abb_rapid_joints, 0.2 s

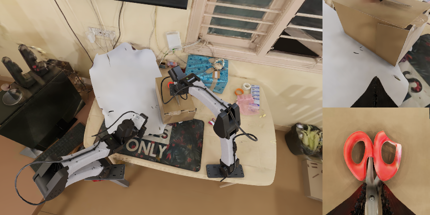R joints 35 120 113 -57 12 22, 433 -67 157, 46 8 -88, 17 -99 0, 22. L joints -45 57 21 9 -6 -2, 241 109 131, 69 -56 -46, -63 -77 -1, 0. Camera -152 44 977, 50 -2 -87, -1 -100 2
T_ROB_R: MoveAbsJ [34.9,119.6,112.5,-56.9,11.6,22.2], vmax, fine, tool0;
T_ROB_R: g_MoveTo 21.7;
T_ROB_L: MoveAbsJ [-45.1,57.2,21.3,8.6,-5.9,-2.5], vmax, fine, tool0;
T_ROB_L: g_MoveTo 0.0;

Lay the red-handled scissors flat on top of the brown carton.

T_ROB_R: MoveAbsJ [35.0,119.3,112.8,-56.8,11.7,22.3], vmax, fine, tool0;
T_ROB_R: g_MoveTo 15.7;
